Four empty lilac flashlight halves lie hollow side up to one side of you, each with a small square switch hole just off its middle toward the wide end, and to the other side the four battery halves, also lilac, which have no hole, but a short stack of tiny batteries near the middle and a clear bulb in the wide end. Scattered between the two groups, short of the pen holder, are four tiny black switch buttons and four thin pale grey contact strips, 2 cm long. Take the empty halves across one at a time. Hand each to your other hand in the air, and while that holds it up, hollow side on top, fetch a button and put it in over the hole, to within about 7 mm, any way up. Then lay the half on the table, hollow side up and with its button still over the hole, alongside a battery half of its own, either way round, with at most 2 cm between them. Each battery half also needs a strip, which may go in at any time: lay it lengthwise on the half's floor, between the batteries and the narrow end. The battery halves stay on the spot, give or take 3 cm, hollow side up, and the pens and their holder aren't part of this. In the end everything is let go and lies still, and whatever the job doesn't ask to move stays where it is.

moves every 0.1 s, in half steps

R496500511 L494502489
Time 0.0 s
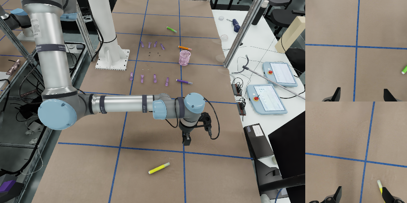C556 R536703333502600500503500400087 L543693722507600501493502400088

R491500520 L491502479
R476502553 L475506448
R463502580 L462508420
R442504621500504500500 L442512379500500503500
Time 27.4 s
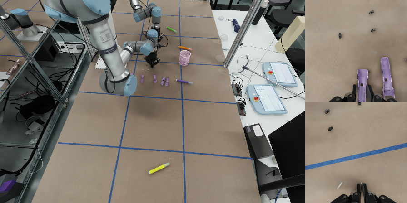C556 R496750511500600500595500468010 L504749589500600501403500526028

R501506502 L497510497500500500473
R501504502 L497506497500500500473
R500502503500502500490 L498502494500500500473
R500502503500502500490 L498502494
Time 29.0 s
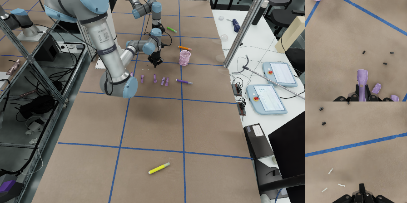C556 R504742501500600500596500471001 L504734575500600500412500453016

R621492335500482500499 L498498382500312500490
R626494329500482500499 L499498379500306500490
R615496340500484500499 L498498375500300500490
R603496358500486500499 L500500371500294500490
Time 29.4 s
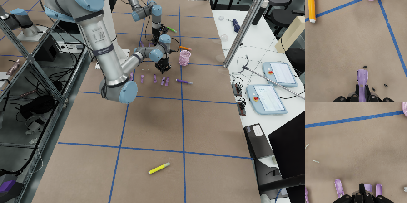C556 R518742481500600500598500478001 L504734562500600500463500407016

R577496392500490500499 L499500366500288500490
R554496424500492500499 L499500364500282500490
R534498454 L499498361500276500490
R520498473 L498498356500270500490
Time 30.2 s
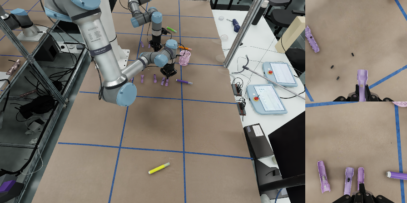C556 R527741470500600500598500482001 L504734538500600500585500448016

L498498419500374500490
L498498444500414500490
L497498468500452500490
L497498484500476500490
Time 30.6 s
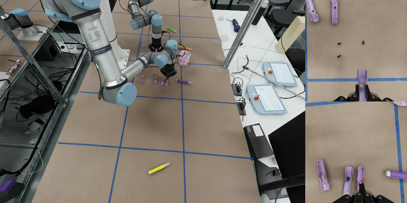C556 R527741469500600500598500482001 L504734530500600500599500488016

L498500491500488500490
L499500496
hold
hold
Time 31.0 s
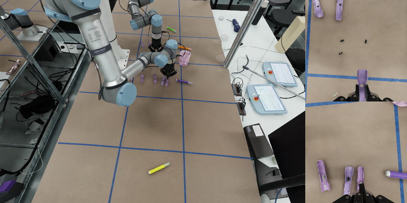C556 R527741469500600500598500482001 L504734529500600500600500494016

hold
hold
R500506510
R501514520
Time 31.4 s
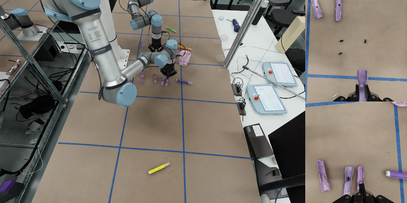C556 R527741470500600500598500482001 L504734529500600500600500492016

R503526526
R504536530500502500499
R503538523
R503538516
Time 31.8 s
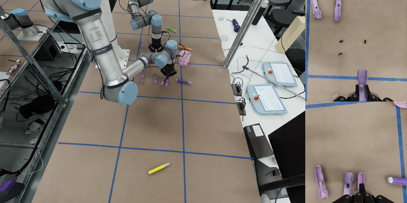C556 R527744472500600500598500482001 L504734529500600500600500492016

R500530510
R499520506
R500512503500500500516
R500508503500500500516
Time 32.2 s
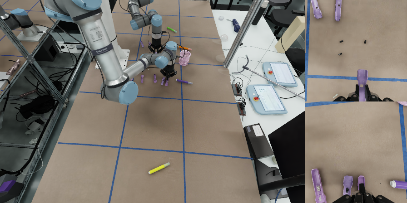C556 R527747474500600500598500481001 L504734529500600500600500492016

R500504503500500500516
R500504503500500500516
R500498503507500499500
R500492503512500498500
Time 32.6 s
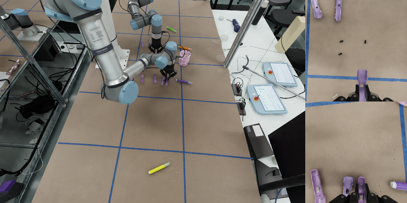C556 R527748474501600501598500481017 L504734529500600500600500492016

R496476508527498496500
R495462512543498493500
R479440541561496489515
R462426567577494486515
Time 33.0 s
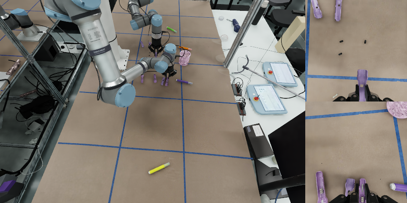C556 R527744477503599517598500482017 L504734529500600500600500492016

R436418605585492487515
R415412635588490487515
R397422658579488489500
R384434671566486492500
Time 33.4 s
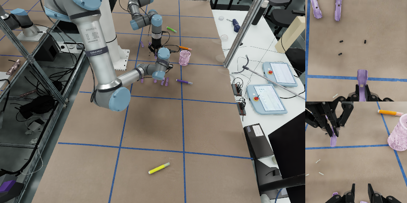C556 R518735492508586550599499486032 L504734529500600500600500492016

R391452660547488495500
R401468647532488497500
R425480614517492499500
R445486584510494500500
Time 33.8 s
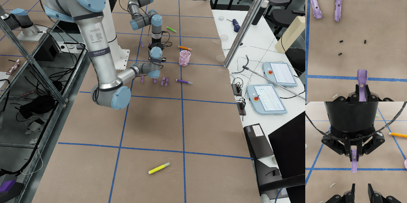C556 R506730510506577563600500490032 L504734529500600500600500492016

R465492552504496499500
R480496529
R490498516
R496498508
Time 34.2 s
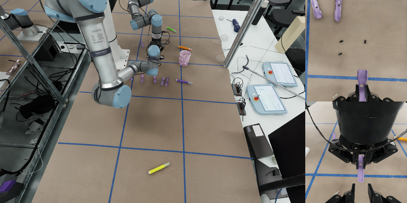C556 R503730515506576564600500492032 L504734529500600500600500492016

R498498504
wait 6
R501500502
R501502504
R503504516
R503508526
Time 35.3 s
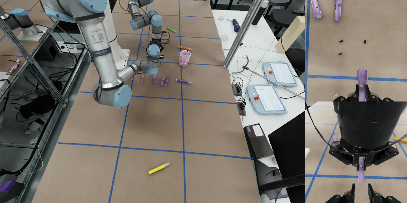C556 R503729516506576564600499492032 L504734529500600500600500492016

R504512536
R504514543
R505514540
R503514539
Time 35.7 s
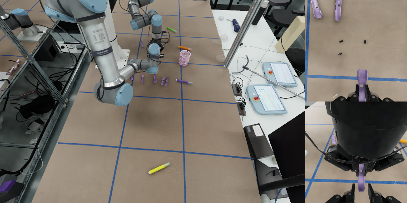C556 R503731521506576564600499492032 L504734529500600500600500492016

R503510529
R501508520
R502506512500500500468
R501504507500500500468
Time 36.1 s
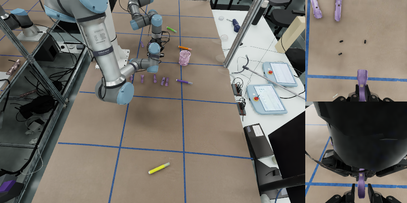C556 R504731523506576564600499492032 L504734529500600500600500492016

R501504504500500500468
R500502503
R500502503500500500481
R500500500500500500485
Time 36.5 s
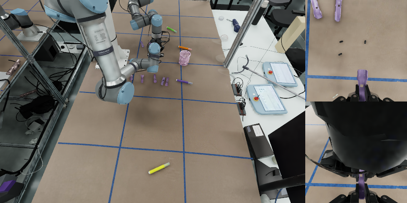C556 R504732524506576564600499492016 L504734529500600500600500492016

R500500500500500500485 L499498498498502501514
R500500500500500500485 L499496498498502501512
L499496498498502501512
L499494498498500501512
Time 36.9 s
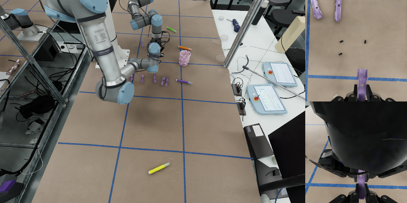C556 R504732524506576564600499492016 L504734529500600500600500492025

L500488500500500500505
L500482500
L501470504
L502458506
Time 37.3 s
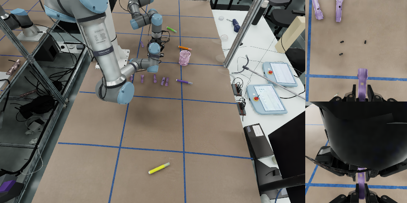C556 R504732524506576564600499492016 L504732529499600500600501492028

L506456529500504500500
L512460552500508500500
L521482597500514500489
L527504636500518500489
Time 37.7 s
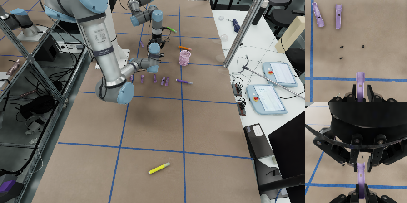C556 R504732524506576564600499492016 L505727535500600500599500489028

L528532643500520500489
L527552639500518500490
L521558607500514500500
L514558577500510500500
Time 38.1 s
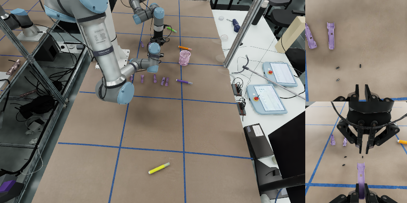C556 R504732524506576564600499492016 L508732551499600500598500481017

L508544548500506500500
L504530527
L503520516
L502510509
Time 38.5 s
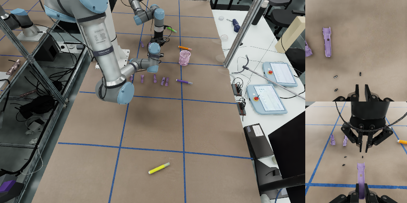C556 R504732524506576564600499492016 L509736555500600499598500480017

L502506506
L501504504
hold
hold
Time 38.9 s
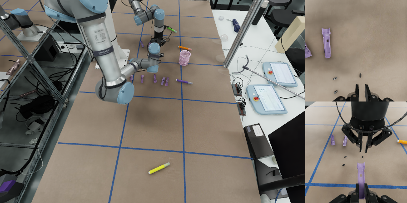C556 R504732524506576564600499492016 L509737555499600500598500479017

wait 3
L500506503500498500500
L501512507500496500500
L502534512500494500500
L503552513500492500500
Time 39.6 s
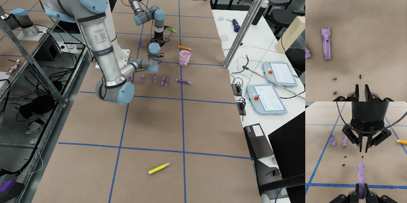C556 R504732524506576564600499492016 L509738556499600500598500481017

L500564510500494500500
L499572506
L497562503
L496552501
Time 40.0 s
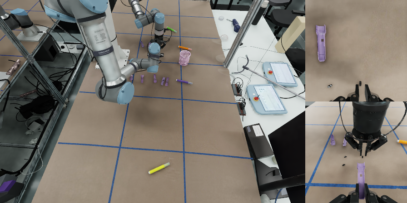C556 R504732524506576564600499492016 L510746557500600500599500483017

L497538500
L497528500
L497518500
L496512498
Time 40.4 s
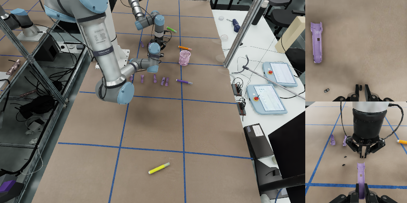C556 R504732524506576564600499492016 L510750557500600500599500483017

L496508498500500500483
L497504500500500500483
L497502500500500500483
hold
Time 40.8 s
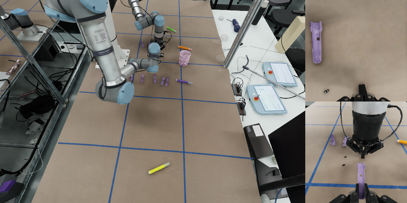C556 R504732524506576564600499492016 L509750557500600500599500483004

L498490501
L498478501
L500444500
L500412500
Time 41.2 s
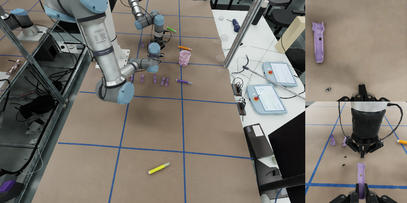C556 R504732524506576564600499492016 L509748557499600500599501483004

L499384483
L498364466500496500497
L490378428500492500497
L483394392500488500497
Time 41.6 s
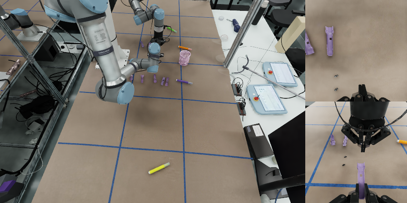C556 R504732524506576564600499492016 L508734553499600500599501484004

L478428370500486500497
L474456358500486500497
L476484380500488500497
L481502402500490500497
